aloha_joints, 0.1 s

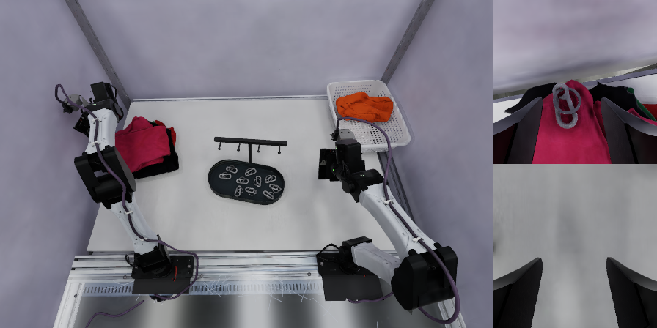R joints 12 59 43 -29 9 8, 286 -264 144, 73 -1 -69, 0 -100 1, 60. L joints 19 117 105 -43 -44 -46, 435 561 178, 17 79 -59, 98 -19 3, 56. Camera -177 13 955, 52 1 -86, -1 -100 -2
[0.339, 2.034, 1.829, -0.751, -0.760, -0.796, 0.66, 0.212, 1.034, 0.752, -0.503, 0.162, 0.142, 0.71]

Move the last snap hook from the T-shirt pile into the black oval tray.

[0.332, 2.061, 1.817, -0.774, -0.796, -0.819, 0.67, 0.212, 1.034, 0.752, -0.503, 0.162, 0.142, 0.72]
